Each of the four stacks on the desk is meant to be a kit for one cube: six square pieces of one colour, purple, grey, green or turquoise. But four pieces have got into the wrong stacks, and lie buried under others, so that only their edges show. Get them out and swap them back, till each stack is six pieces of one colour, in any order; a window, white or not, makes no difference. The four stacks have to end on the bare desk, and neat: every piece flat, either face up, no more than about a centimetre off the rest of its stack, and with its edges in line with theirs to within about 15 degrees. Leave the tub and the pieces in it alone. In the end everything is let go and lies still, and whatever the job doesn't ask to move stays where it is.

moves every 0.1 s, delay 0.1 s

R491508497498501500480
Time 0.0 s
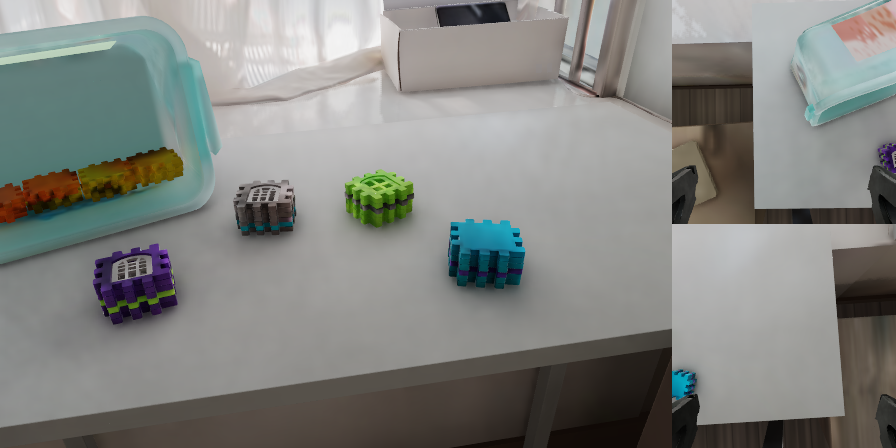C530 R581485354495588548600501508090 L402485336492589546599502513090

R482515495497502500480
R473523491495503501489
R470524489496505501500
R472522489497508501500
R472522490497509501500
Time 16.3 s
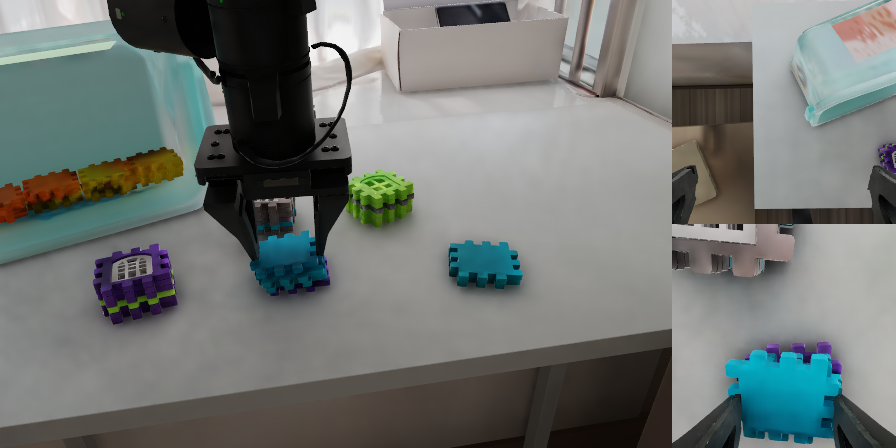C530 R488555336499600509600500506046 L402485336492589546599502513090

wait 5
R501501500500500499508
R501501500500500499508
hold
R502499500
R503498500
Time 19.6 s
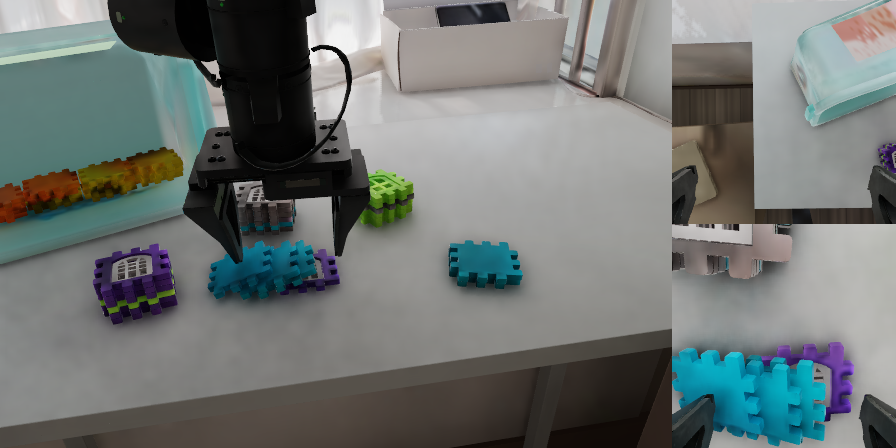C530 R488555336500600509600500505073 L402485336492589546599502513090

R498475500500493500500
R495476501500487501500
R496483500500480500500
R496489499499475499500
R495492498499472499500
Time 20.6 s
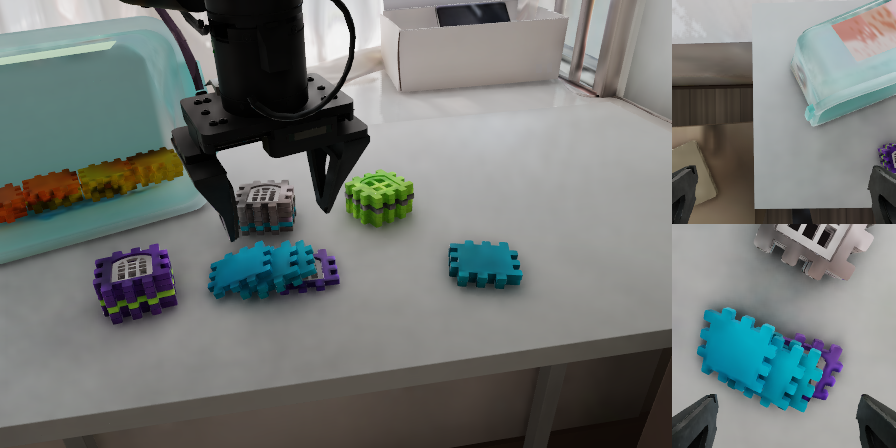C530 R487547337497600509587498549070 L402485336492589546599502513090

R488494497498470501500
R487495497498470501500
R488499496498470500500
R489502495497469500500
R488504495497469499500
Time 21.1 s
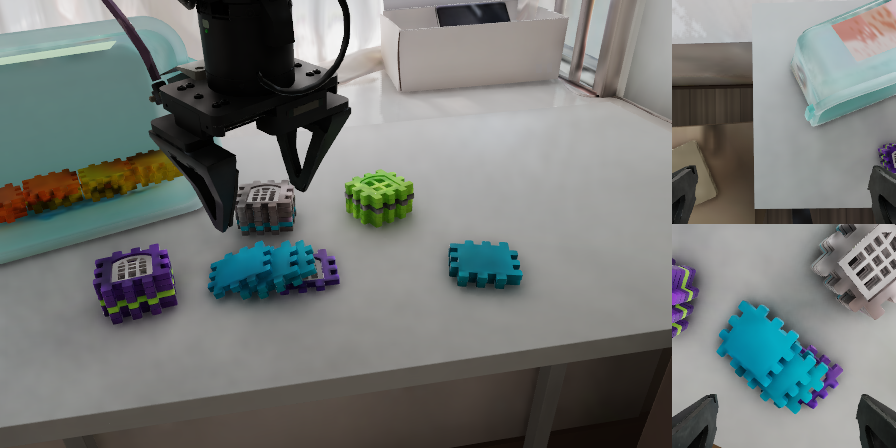C530 R484544338494599509568498573070 L402485336492589546599502513090

R489507494497469499500
R489509494496469498500
R490513493496469498500
R490515493496469497500
R492515493496469498500
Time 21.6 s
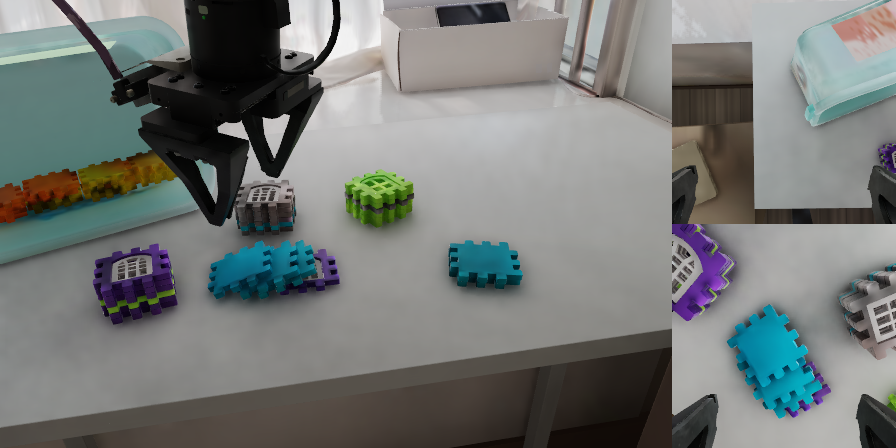C530 R482543339491599508540497592070 L402485336492589546599502513090

R491515493496469498500
R492516493496469498500
R492515494496472498500
R493516493495476498500
R494517493495483499500
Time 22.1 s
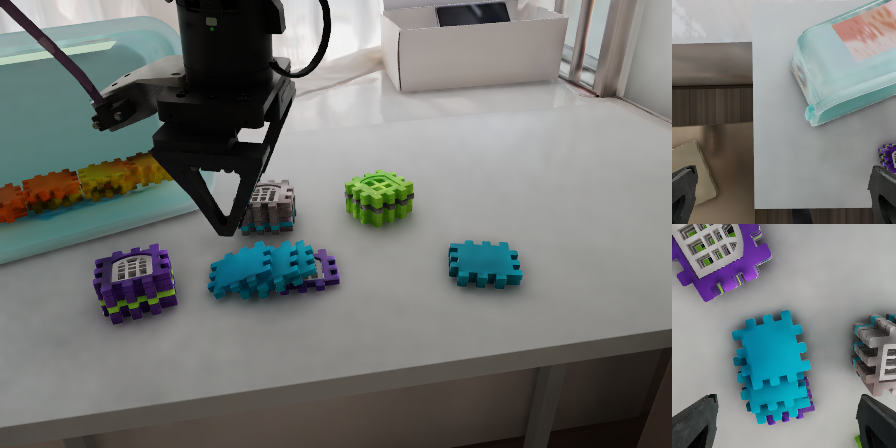C530 R480544339491599505508496600070 L402485336492589546599502513090

R494519493495488499500
R494520494495492499500
R495520494495495499500
R495518494495496499500
R495516494495497499500
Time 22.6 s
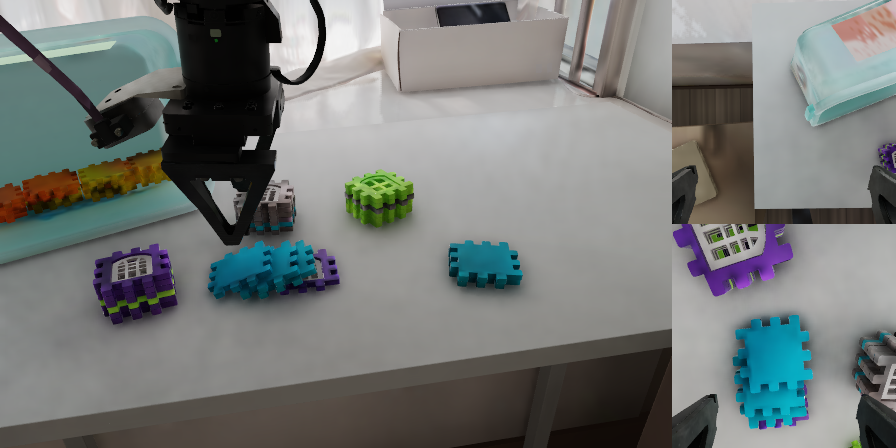C530 R480546338492600504497496600070 L402485336492589546599502513090

R496515494495497499500
R496515494495498499500
R496514494495498499500
R496512495496498499500
R496506497
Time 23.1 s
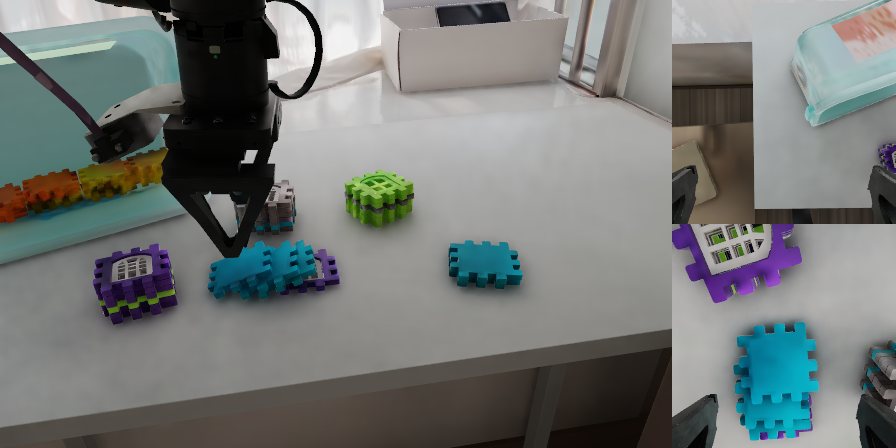C530 R479549338493600501496499600070 L402485336492589546599502513090

R497500498
R498497499
R499498499
hold
hold
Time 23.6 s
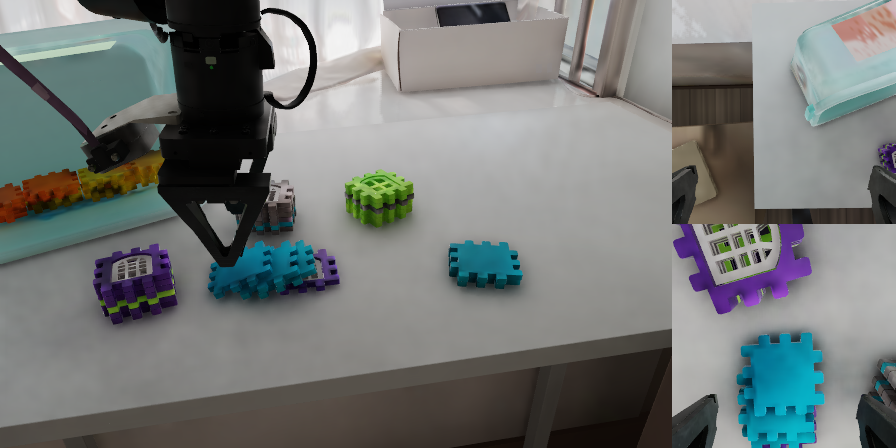C530 R478550337492600499494500600070 L402485336492589546599502513090

hold
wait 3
R501502500501500496500
R501504499501499493500
R500509499502497487500
R504514498503496481500
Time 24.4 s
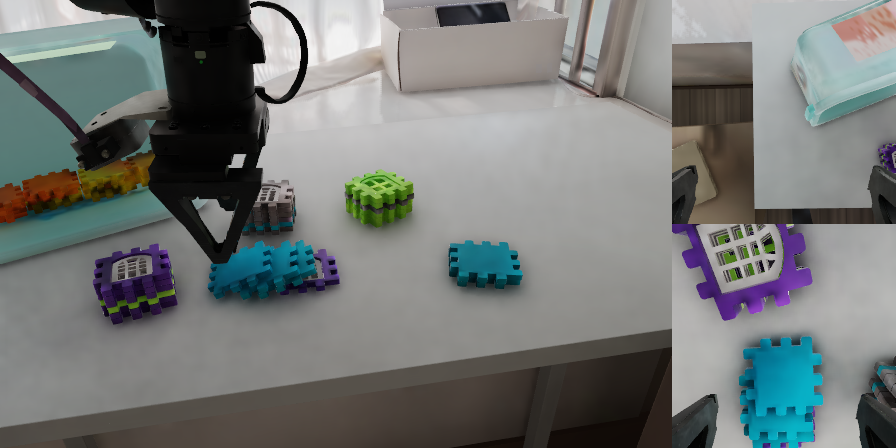C530 R476549337495600500493500600070 L402485336492589546599502513090

R508517498503496477500
R513516497502496476500
R517511498502498480500
R519508499501499484500
R520506500501500487500
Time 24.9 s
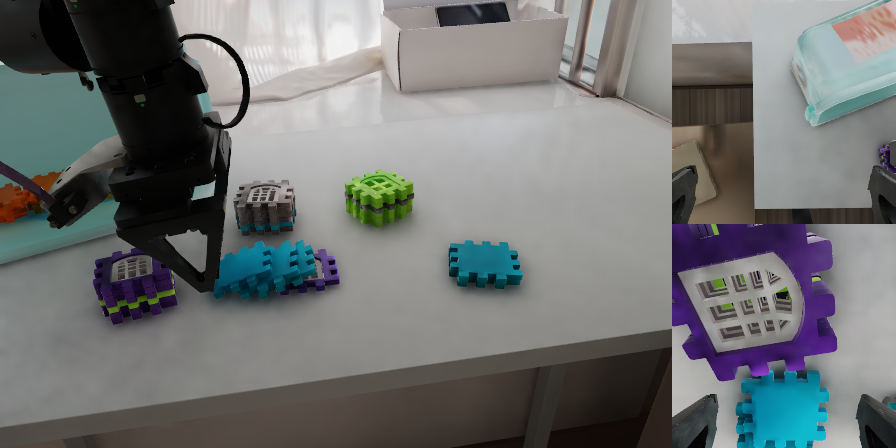C530 R474555336513599502487500599070 L402485336492589546599502513090

R515508502501501491500
R513511502501501494500
R511510501501501495500
R511510501501501495500
R508508502501501497500
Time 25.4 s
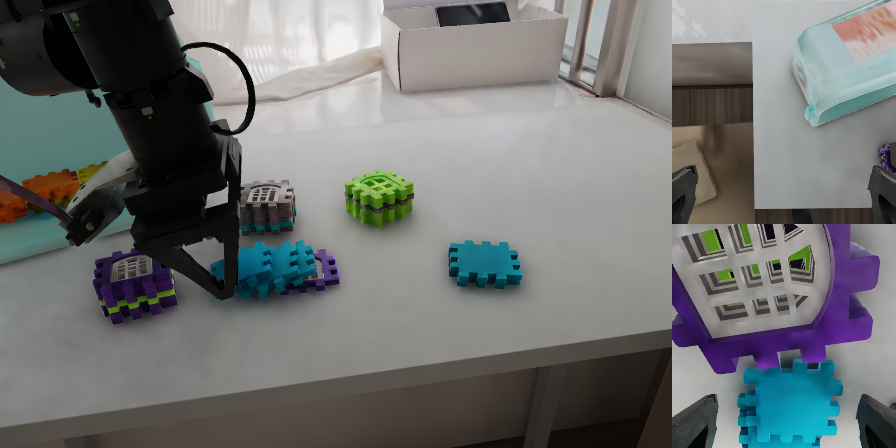C530 R477556336519598502486501599070 L402485336492589546599502513090

R508508503501501497500
R508507502501501497500
R507505503502501497500
R507505503501501497500
R507505503501501497500
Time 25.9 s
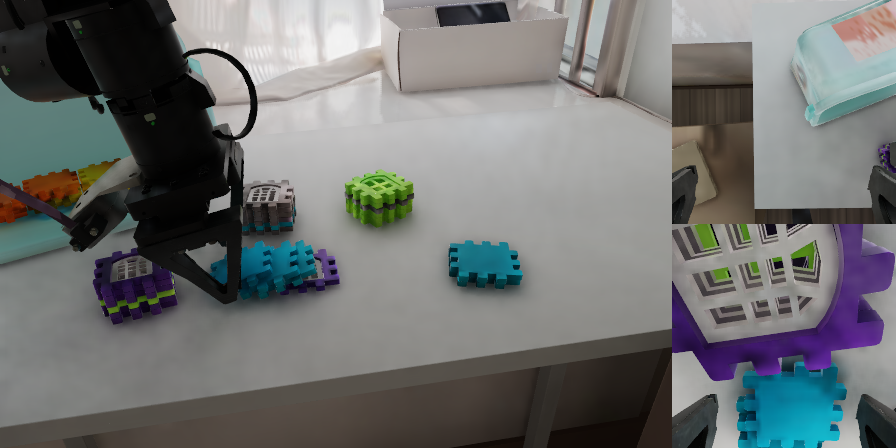C530 R477557336520598502486501599070 L402485336492589546599502513090

R506504502
R504503501
R502502501
hold
hold
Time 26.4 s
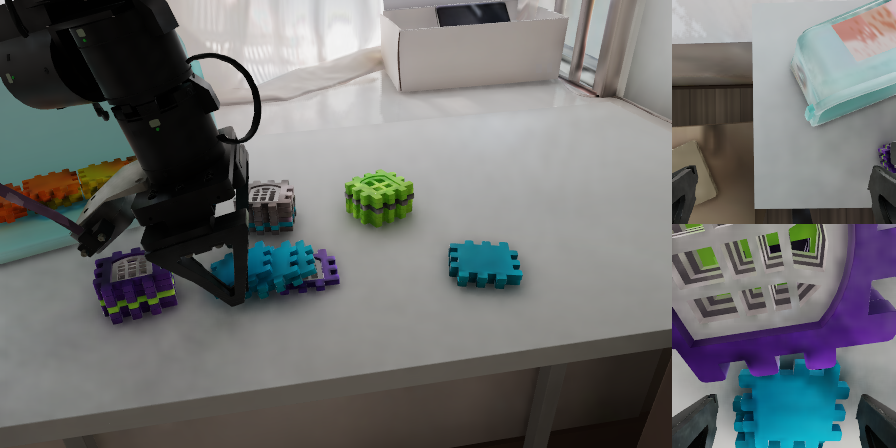C530 R478558336522598503487500599070 L402485336492589546599502513090

hold
R500500499
R499498500
R499497500
R499497500
R499497500
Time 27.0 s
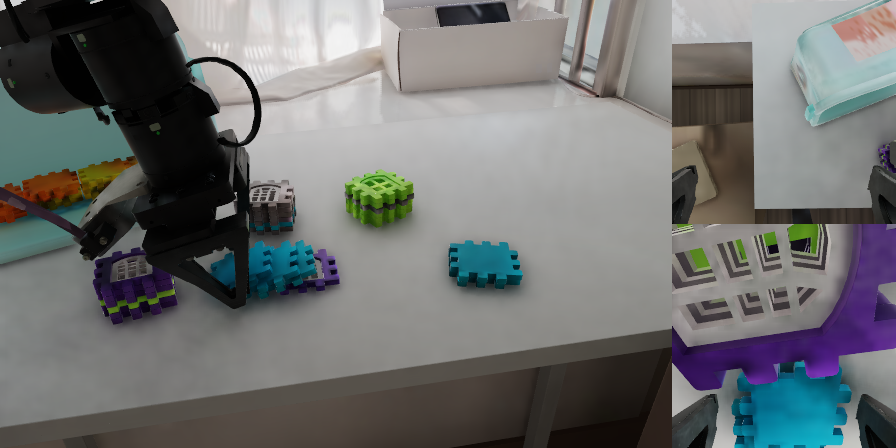C530 R478558336522597502487501599070 L402485336492589546599502513090

R499497500
R499497500
R499497500
R500498500
hold
hold
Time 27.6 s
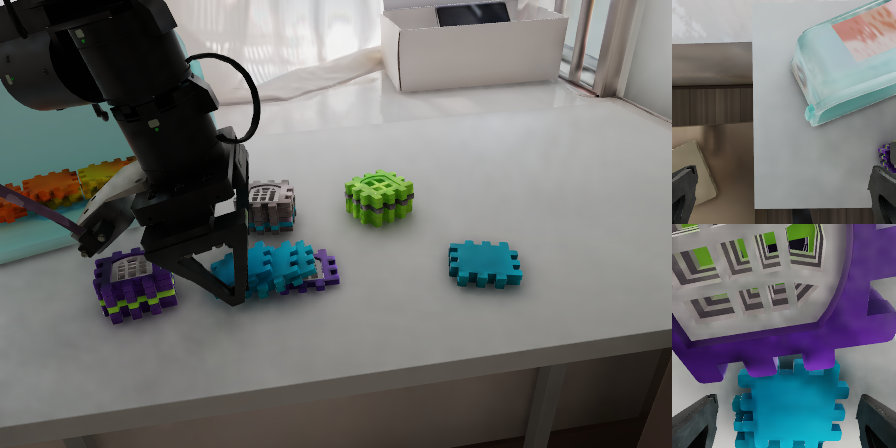C530 R478558336522597502487501599070 L402485336492589546599502513090

hold
R499498500
R499497499
R499497500
hold
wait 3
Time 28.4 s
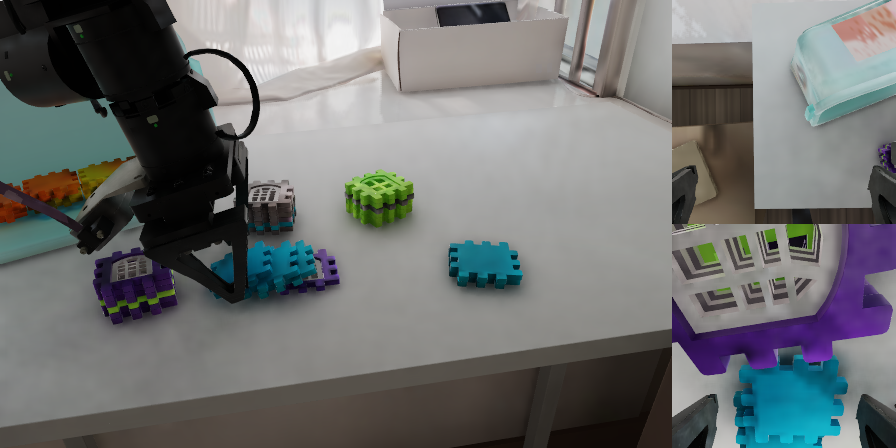C530 R478557336522597502487501599070 L402485336492589546599502513090

R499500500500500501467
R499500500500500501467
R499500500500500500482
R499500500500500500493
R500500500500500500493
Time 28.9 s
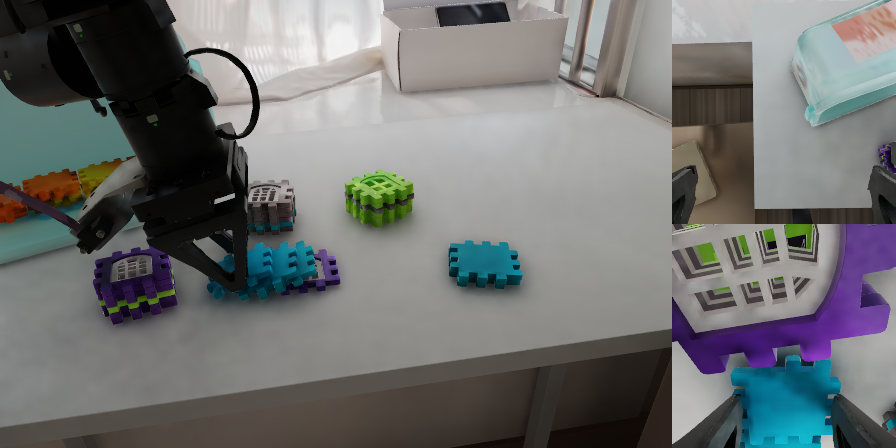C530 R478557336522597503487500599044 L402485336492589546599502513090

R500501499500500500493
R501489499
R501477499
R513462500500503504490
R525452501501506507490
